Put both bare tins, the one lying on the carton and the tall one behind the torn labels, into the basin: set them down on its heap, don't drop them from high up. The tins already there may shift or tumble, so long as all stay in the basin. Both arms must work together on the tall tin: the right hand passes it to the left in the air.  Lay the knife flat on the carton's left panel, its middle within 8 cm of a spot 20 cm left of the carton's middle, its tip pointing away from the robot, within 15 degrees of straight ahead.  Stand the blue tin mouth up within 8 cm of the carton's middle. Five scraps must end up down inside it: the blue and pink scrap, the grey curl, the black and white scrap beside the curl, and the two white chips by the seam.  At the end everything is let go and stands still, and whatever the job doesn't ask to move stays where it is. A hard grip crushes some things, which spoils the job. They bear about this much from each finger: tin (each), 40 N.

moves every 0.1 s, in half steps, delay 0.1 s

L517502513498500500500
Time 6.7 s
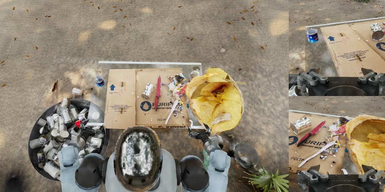C565 R581778329483559579597498523104e565740183 L417776334525557579595501469104e423744189

L532504524496502498500
L553500539494504496500e442514534
L559502544492504499500e362460533
L567504544492508499500
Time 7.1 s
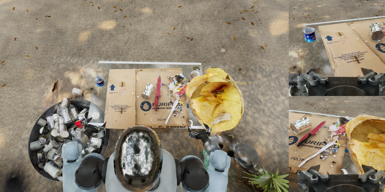C565 R581778329483559579597498523104e565740183 L424776342525559577595499470104e410744196

L568516534490510499500
L564516536490508499500
L563512540490506499500e379460614
L561510540490506499500e398470625
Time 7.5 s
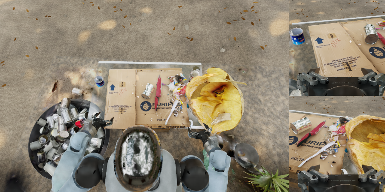C565 R581778329483559579597498523104e565740183 L436778349529563572594495466104e385735209

L561508542492506499500
L559506544492504499500
L561506546492504499500e458496629
L559504548494506500500e468496628
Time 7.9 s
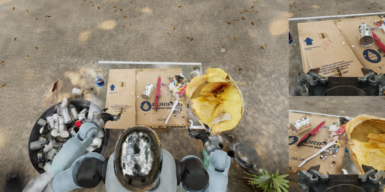C565 R581778329483559579597498523104e565740183 L448780357532567567593490465104e371733233

L557504548494506500500
L557504548494504498500
L559504548492504499500e503504612
L559504548492504499500e507498612
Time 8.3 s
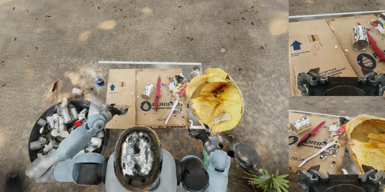C565 R581778329483559579597498523104e565740183 L461782366535571560592486462104e369735259

L556502552494504498500
L557504550494504498500
L555506548492504499500e524496597
L555506548492504499500e526488594
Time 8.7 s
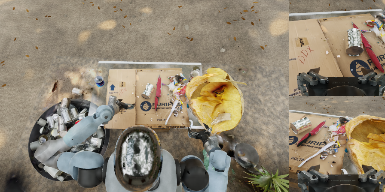C565 R581778329483559579597498523104e565740183 L472783374538574556590483461104e372736276

L554506553494504500500
L555506550494504498500
L551506545492502499500e535488576
L530504532e518476557
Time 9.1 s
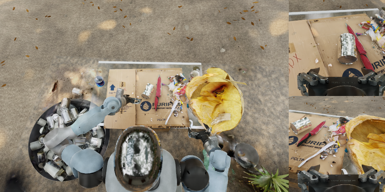C565 R581778329483559579597498523104e565740183 L485784384541576550589479459104e379735293

L524502528498502500500
L526506524496502500500
L530504522496502498500e519480543
L523502521496502500500e511468539
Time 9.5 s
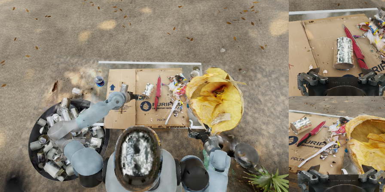C565 R581778329483559579597498523104e565740183 L490785388542577547588477459104e383733302

L511502515
L511502513
L509504509e501472522
L511502509498500500500e498460526
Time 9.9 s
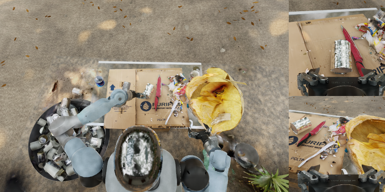C565 R581778329483559579597498523104e565740183 L493785391542578546588477459104e385730306

L507500510
L507502510
L511502507498502498500e501470520
L509502507e500460524
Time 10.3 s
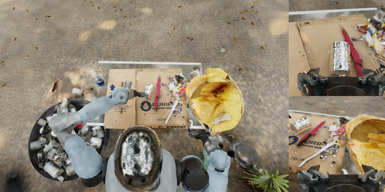C565 R581778329483559579597498523104e565740183 L495785392543578545588476459104e385725310

L499500510
hold
hold
hold
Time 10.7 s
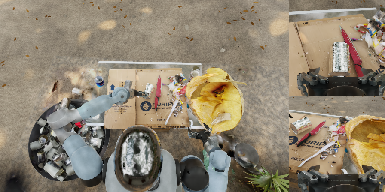C565 R581778329483559579597498523104e565740183 L495785393543578545588476458104e386721313

hold
L509514509
L515526519500502500500
L522544527498504500500e528492530
L522554533498504502500e532488536
L520554537
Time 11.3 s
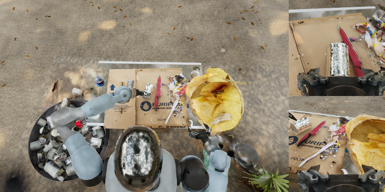C565 R581778329483559579597498523104e565740183 L500791397545578543586475456104e390721316

L522552533
L517542521
L511534513e519488519
L503516508500500500460e509476517
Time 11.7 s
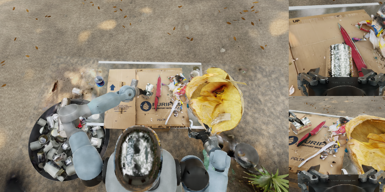C565 R581778329483559579597498523104e565740183 L504800402544579543586475456104e396722321

L496504506500502502460
L496500504500500500460
L498502500500500500460
L500502498500500500460e501478510
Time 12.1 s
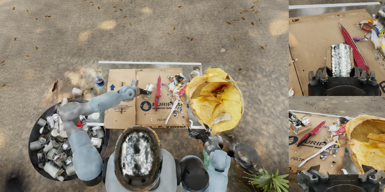C565 R581778329483559579597498523104e565740183 L504801403544579543586476456072e397719323

L500502498500500500460e501474512
L498502498500502502460
hold
L500484498
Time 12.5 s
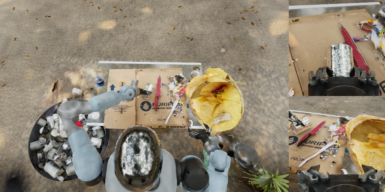C565 R581778329483559579597498523104e565740183 L504801403544579543586476455072e397716324

L500466498
L496442500e486456505
L492428503e482448503
L486424499
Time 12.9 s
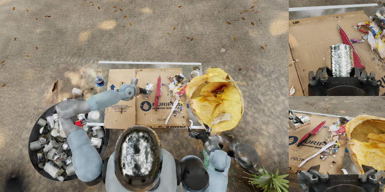C565 R581778329483559579597498523104e565740183 L504794402544579542586475456072e395712324

L484430493
L488440495
L490450499
L494472500e492466501
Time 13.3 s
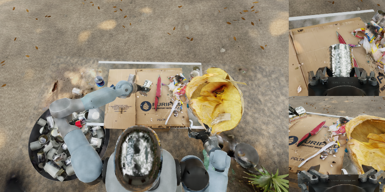C565 R581778329483559579597498523104e565740183 L500782400544579542586476455072e391705323

L498486502e498474504
L500496502
hold
hold
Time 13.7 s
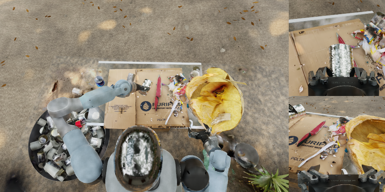C565 R581778329483559579597498523104e565740183 L500780401544579543586476455072e390703323

hold
hold
hold
hold
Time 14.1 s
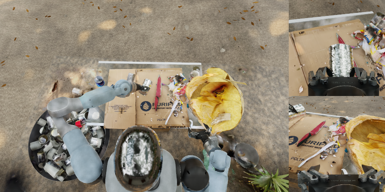C565 R581778329483559579597498523104e565740183 L500780401544579543586476455072e390702323

hold
L488502501500498500490e494500494
L450508503500492502490e475500480
L398518507500486504490e449498455
L348530506502480506490e427498431
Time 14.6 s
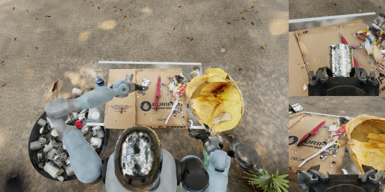C565 R581778329483559579597498523104e565740183 L491781402541579545588477459072e384702317

L313536494503474508490e414494407
L286540474501472510490e408490386
L271536455501470512490e411484368
L263532435501468512490e420476353
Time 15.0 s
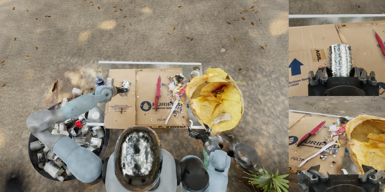C565 R581778329483559579597498523104e565740183 L455787400529580553595483475072e370700300

L270526415499468512490e434470344
L281518398499468512490e449464339
L302508389501470512490e468460342
L328504385499472512490e482460353
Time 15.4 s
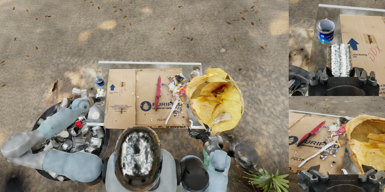C565 R581778329483559579597498523104e565740183 L408790383509581558600491497072e358694270

L359498391499476510490e498462372
L388490409501482510490e505466393
L419492427501486508490e509474419
L457494457500492504490e507484453
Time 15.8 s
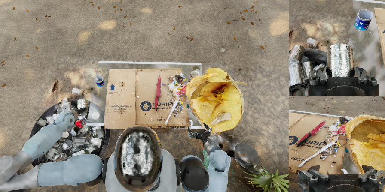C565 R581778329483559579597498523104e565740183 L381790364493581558599499513072e357687246

L485500479e503492482
L496500494
hold
hold
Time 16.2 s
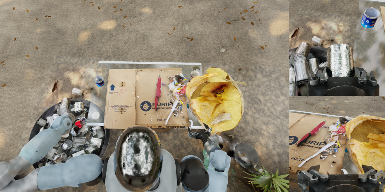C565 R581778329483559579597498523104e565740183 L378789360492581558599500515072e357685241

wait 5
L486516505500496500490
L475530512502492502490
Re531472488 L461546515504490502490
Re541462485 L455554515506490502490
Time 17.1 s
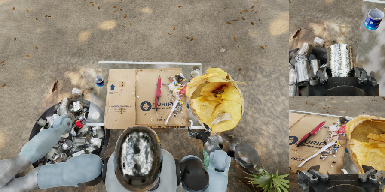C565 R581778329483559579597498522104e566740183 L374792362489580559598500518072e357686244

R483508509494500500460 L449558515506488504490
R470508524492504505460 L451560515504488504490
R453504541492506507460e552520535 L451560515504488504490
R447508548490508507476e645462541 L449558517504488502490
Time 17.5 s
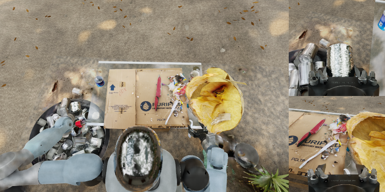C565 R578780332484562577598501520070e575738185 L366803366483576563597500526072e356688252

R437510548488504505488 L449558515504488502490
R436522538482504505500e693432598 L447556518506488504490
R436522536484504505500e648464619 L449558515504488504490
R442520538484506505500 L449560515504488504490
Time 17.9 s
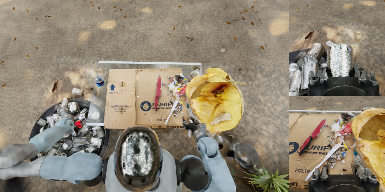C565 R566782343486567572599507513053e605733203 L355815371477573564594500534072e357694263

R442520538484506505500 L451560515506488504490
R447520542484508505500e555524633 L453562513504490504490
R448524539484508505500e537528632 L458566509502492502490
R452524539484508503500 L464568508502494502490
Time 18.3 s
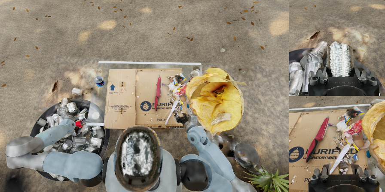C565 R555784352485572567599513508053e616737225 L349825374472570565592499540072e358699272

R454524537482508503500 L472572504
R452524537482508505500e485542613 L478574501
R458526537482510503500e479536606 L480566499
R460530535482510503500 L482558497
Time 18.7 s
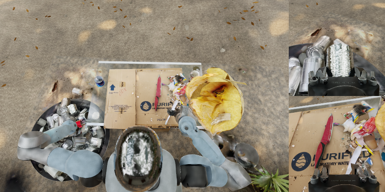C565 R543786361485578561598518502053e613748248 L345838376471570566591499542072e362708280

R460528535482510503500 L486542497
R464530530482510503500e472516588 L492532499
R470530526482510501500e487496583 L494516500500500502516
R481532521482508499500 L498508498498500500516
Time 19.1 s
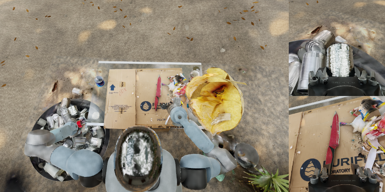C565 R532788370484582555597523495053e605755266 L343846376470569566591500542073e365713284

R483530515484508499500 L500504494498500500514
R489530511486508499500e497484550 L498500498500500500506
R492530503486506499500e515472545 L503486490
R504528500488506497500 L507472482
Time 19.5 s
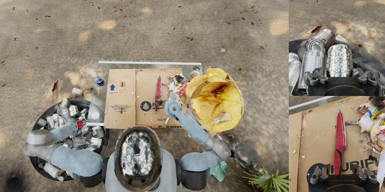C565 R525789377483584551596525490053e601755279 L343846375470570565591500542087e364713284

R508526493490506497500 L512458471
R507526489490504497500e521472521 L518448469
R511526487490504497500e532460524 L522444468500500500512
R519524489490504495500 L522444472500500498512
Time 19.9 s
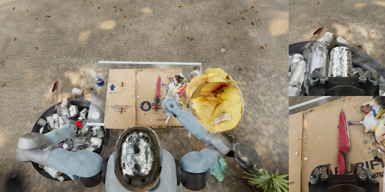C565 R522790379483585550596526488053e601751286 L344837370469569565591501542088e361706277

R515526487490504497500 L522444474500500498509
R515526487490504497500e523470515 L517444477
R517526483490504497500e531458516 L515462487
R525524484492504495500 L513468491
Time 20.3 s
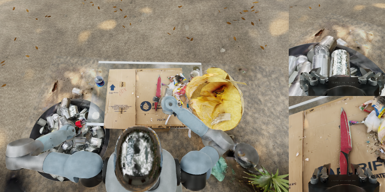C565 R521790380483586548596526487053e603747290 L347827365469570565591501542098e358698269

R521526483492504497500 L509470491
R521526483492506497500e521472509 L507470491
R521526483492506495500e523464513 L508474493
R525524482492504495500 L506482496
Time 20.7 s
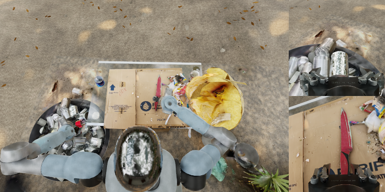C565 R520790381483586548595527487053e606742293 L348821362470570565591500542098e357695264

R523524480490504497500 L504486496
R527524480492504495500 L504486496
R527524480492504495500e518474503 L504486498
R515518485494502498500e518470507 L504488498
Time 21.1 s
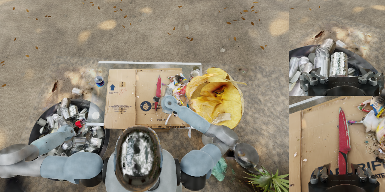C565 R522793379484587546596525485053e608739294 L349818361470570565591500542098e356693261

R510506493 L504488498
R506504496 L502488496
R504504496 L500490500
Re509480511 L500496500
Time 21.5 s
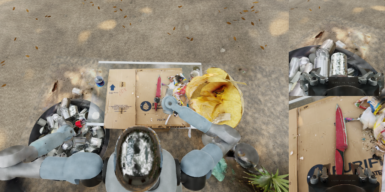C565 R523793379485588545596524485053e609737295 L350816361470570565591500542098e356692259

Re507480512
hold
hold
hold
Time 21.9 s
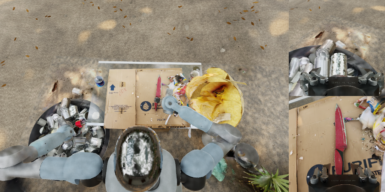C565 R523793379485588545596524485053e610735295 L350816361470570565591500542098e356692259

R496514504
R493526512
R491542519
R491552523
R493552520
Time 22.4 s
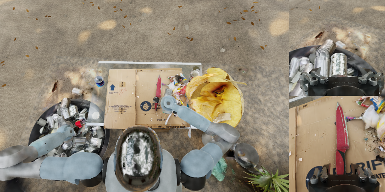C565 R521799382484588546596525485053e608737296 L350816361470570565591500542098e356692259

R495546520
R497536516
R499528512
R500516504500502498460
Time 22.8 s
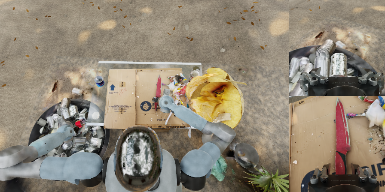C565 R520807386485588545596525485053e605739298 L350816361470570565591500542098e356692259

R500506500500502498460
R500502500500500500460
R500500500500500500472e504490506
R500500500500500500472e505490508
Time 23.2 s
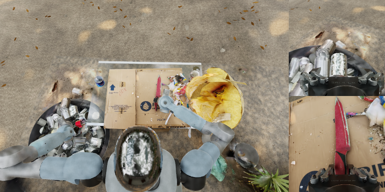C565 R520808386485588545596524484030e604740298 L350816361470570565591500542098e356692259

R502500500500500498472
R500486500
R498472500
R490450505
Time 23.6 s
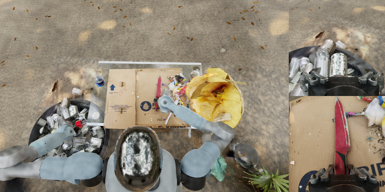C565 R520807385487588545596523483030e605738299 L350816361470570565591500542098e356692259

R486436507
R484442507
R482456505
R490476503
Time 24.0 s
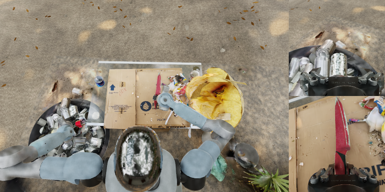C565 R519798385487588545596523483030e604736301 L350816361470570565591500542098e356692259

R494488504
R496496502
R498496502
R498496502
R498496502
hold
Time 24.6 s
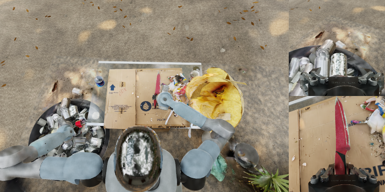C565 R518795386486588545596523484030e604736302 L350816361470570565591500542098e356692259

hold
hold
R482498497
R462498497500498502490
R439498494500494502490
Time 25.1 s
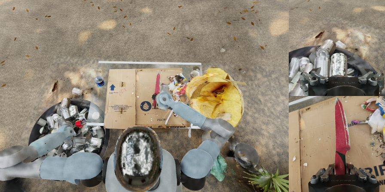C565 R516795386486588545596524484030e603736304 L350816361470570565591500542098e356692259

R437498494
R431498492500496500490e458500539 L511490513498504500500
R431498494500494500490e459494541 L522482525498508500500
R434498496500494498490 L535470542498512498500
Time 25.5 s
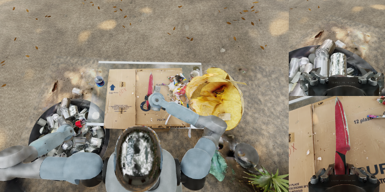C565 R502795384484588545596524487030e595738309 L351815362471570565592501540098e356692259

R431498494 L539468546496514498500
R431498492500496500490 L542462553498516498500
R433500494500494500490e456490533 L544466553498516498500
R434500496e454484537 L546468553498518498500
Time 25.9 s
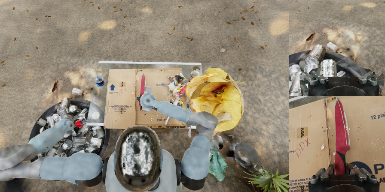C565 R488794382482588544597524490030e585739316 L358809370478572565595501531098e356691259

R432498496502496498490 L548468555496518500500
R431498494502494500490 L544470553496516500500
R433500494 L544470555498516498500
R433498494500496500490e448478533 L542474553496516498500
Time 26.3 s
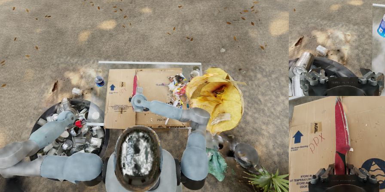C565 R474794381481588544597524494030e575737322 L367804380486574565598502519098e357693263

R431498494e446468538 L542474555496516500500
R436498500502496498490 L544472557498518500500
R434504496500496498490 L542476555496518498500
R442526498 L540476554496516498500
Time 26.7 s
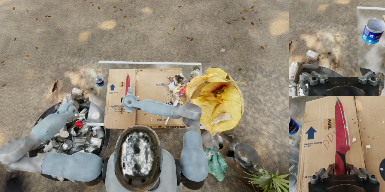C565 R460794379479588543597524497030e564734327 L376799390494577564600502507098e357694269

R452542503e457490513 L540474556496516500500
R472554502e473490510 L542476555496516500500
R482550505 L542476555496516498500
R492538505 L539478552496516498500
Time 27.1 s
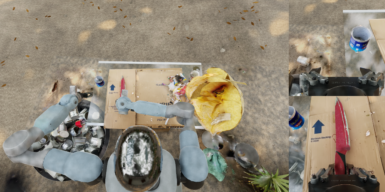C565 R451802380479588543597524497030e556733329 L387794402503579561600501493098e359696278

R496530500 L535478550498516500500
R500514500500498500518 L533480546498514500500
R500506500500498500518e503484510 L529482540496512500500
R502502500500500500516e503480512 L524484534498510500500
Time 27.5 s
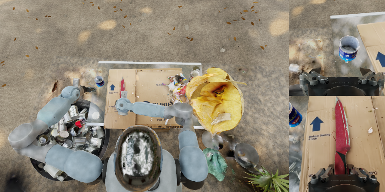C565 R450806379479588542597524498036e554734328 L393791409509581559599501483098e362696285

R502500502502500498506 L520486531498508500500e514484535
R506490494 L516492523498506498500e512480531
R507478488 L513492521498506500500
R509460483 L507496514
